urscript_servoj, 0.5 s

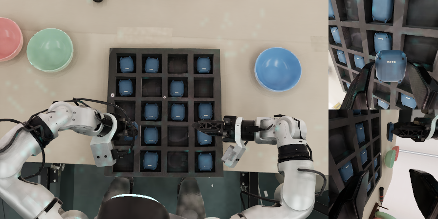R joints -70 -75 61 24 -58 -77 -43, 255 -115 142, 4 93 -36, -2 36 93, 48. L joints -111 72 -106 -8 5 -44 -34, 237 62 100, 0 -45 -89, -4 89 -45, 38. Camera 102 -36 987, 22 1 -97, 6 -100 0
servoj([-1.2178, -1.3147, 1.0625, 0.4143, -1.0089, -1.3444, -0.7454]) # right
rq_move(106) # right
servoj([-1.9409, 1.2560, -1.8456, -0.1329, 0.0848, -0.7724, -0.5985]) # left
rq_move(138) # left

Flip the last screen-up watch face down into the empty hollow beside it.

servoj([-1.2746, -1.3508, 1.0746, 0.4654, -1.0955, -1.4280, -0.7291]) # right
servoj([-1.9995, 1.1024, -1.8702, -0.2115, -0.0163, -0.5328, -0.9701]) # left
rq_move(177) # left
